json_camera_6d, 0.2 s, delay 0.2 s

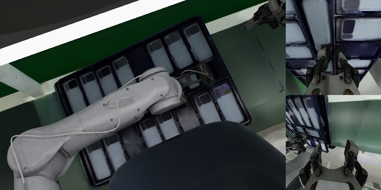R 335 -205 794, -24 28 93, 90 -29 32, 75. L 130 0 891, 37 4 93, 37 91 -19, 10. Camera 1003, 0 -20 -98
{"right": {"position": [0.335, -0.205, 0.794], "rotation": [-0.359, -0.916, 0.182, 0.902, -0.290, 0.319], "gripper": 0.075}, "left": {"position": [0.130, 0.000, 0.891], "rotation": [0.850, -0.415, -0.324, 0.373, 0.909, -0.186], "gripper": 0.010}}

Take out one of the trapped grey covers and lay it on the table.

{"right": {"position": [0.335, -0.205, 0.794], "rotation": [-0.359, -0.916, 0.182, 0.902, -0.290, 0.318], "gripper": 0.075}, "left": {"position": [0.097, -0.011, 0.802], "rotation": [0.739, -0.415, -0.531, 0.378, 0.908, -0.184], "gripper": 0.000}}
